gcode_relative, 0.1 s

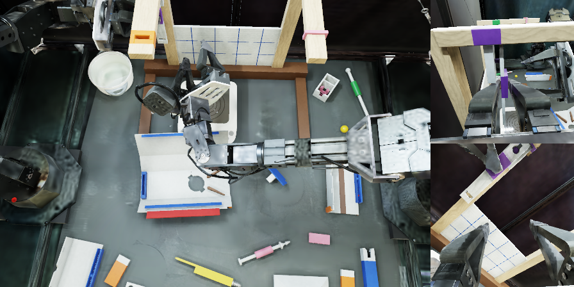R 228 83 262, 98 20 8, 6 -61 79, 60. L 288 164 299, 2 -100 -1, -100 -2 -1, 10. Camera -183 23 836, 36 2 -93, 5 -100 0

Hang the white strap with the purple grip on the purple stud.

T2 G91 G1 X1.4 Y0.0 Z-0.3 A0.0 B0.0 C0.0 S0.0
